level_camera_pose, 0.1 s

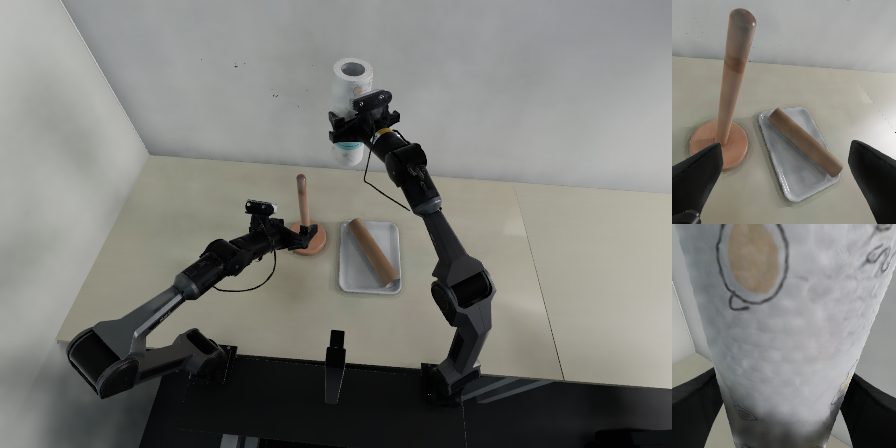R 44 536 651, -44 20 87, 89 0 45, 80. L -80 737 470, 55 52 66, 84 -38 -40, 99. Camera 1030, 2 84 54, 100 -2 0
R511634413456520587589500545080 L480684367555552566584462460099

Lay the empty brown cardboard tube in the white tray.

R493636407445522581583500556039 L465682360550534580587482453099
